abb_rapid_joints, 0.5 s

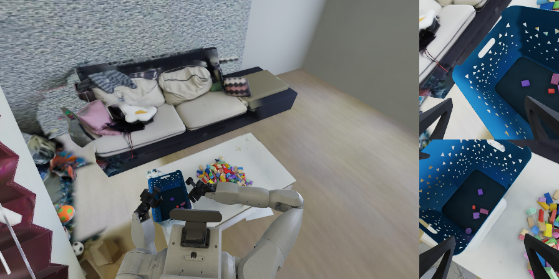R joints -78 -41 93 124 -101 -43 -33, 451 75 338, 31 53 -79, 86 -51 0, 87. L joints -16 0 22 -139 -52 40 66, 434 331 305, 80 -3 -60, -34 -85 -41, 89. Camera -51 -48 1429, 66 3 -75, 6 -100 2
T_ROB_R: MoveAbsJ [-77.8,-41.2,93.1,124.4,-101.3,-42.8,-33.2], vmax, fine, tool0;
T_ROB_R: g_MoveTo 87.4;
T_ROB_L: MoveAbsJ [-16.5,-0.3,21.9,-138.8,-51.7,39.7,66.2], vmax, fine, tool0;
T_ROB_L: g_MoveTo 89.0;

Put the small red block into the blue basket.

T_ROB_R: MoveAbsJ [-78.7,-41.6,93.7,124.5,-101.8,-43.0,-32.4], vmax, fine, tool0;
T_ROB_R: g_MoveTo 88.9;
T_ROB_L: g_MoveTo 88.9;
